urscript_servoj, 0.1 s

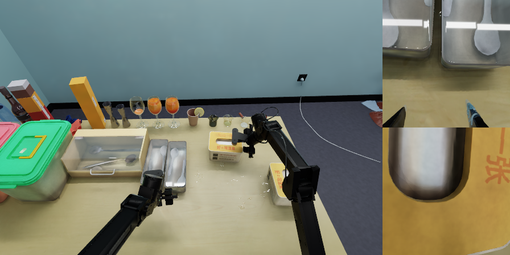R joints 7 144 139 -59 -14 -73, 581 -202 67, 38 29 -88, 92 -19 34, 48. L joints -19 74 47 -28 -5 -18, 318 205 88, 56 -11 -82, -4 -99 10, 54. Camera -65 76 859, 71 -1 -71, -4 -100 -2
servoj([0.1140, 2.5200, 2.4347, -1.0266, -0.2390, -1.2817]) # right
rq_move(115) # right
servoj([-0.3322, 1.2981, 0.8218, -0.4860, -0.0850, -0.3103]) # left
rq_move(98) # left

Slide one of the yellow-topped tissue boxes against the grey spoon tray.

servoj([0.1328, 2.5331, 2.4581, -1.0200, -0.2750, -1.3041]) # right
rq_move(111) # right
rq_move(100) # left
